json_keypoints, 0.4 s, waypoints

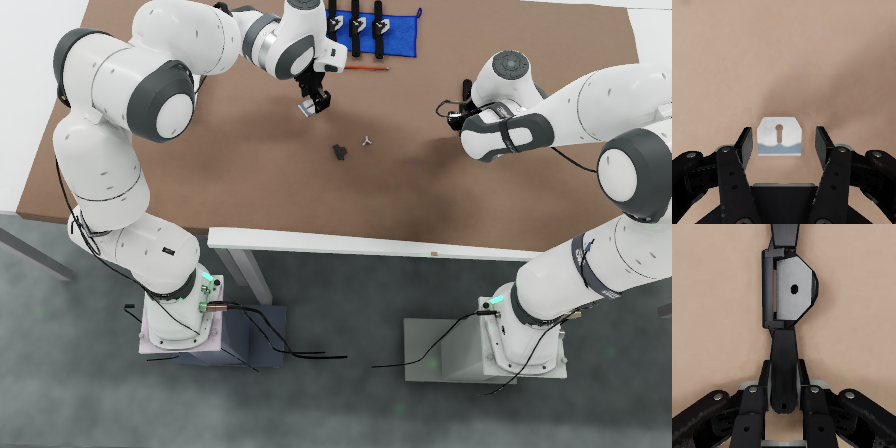R 426 -275 16, 19 -1 -98, -5 -100 0, 24. L 483 132 25, 1 -1 -100, -78 -62 0, 60. Camera -299 25 1114, 37 2 -93, 7 -100 1
{"right": {"points": [403.0, -274.4, 133.4, 427.0, -253.5, 15.7, 425.0, -297.3, 15.6]}, "left": {"points": [482.6, 133.7, 144.6, 452.1, 107.3, 24.8, 514.4, 157.1, 24.4]}}

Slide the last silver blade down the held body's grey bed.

{"right": {"points": [402.5, -274.5, 133.1, 425.7, -265.5, 15.3, 424.8, -285.4, 15.3]}, "left": {"points": [485.6, 137.8, 128.5, 454.6, 112.1, 8.6, 516.9, 162.2, 8.4]}}
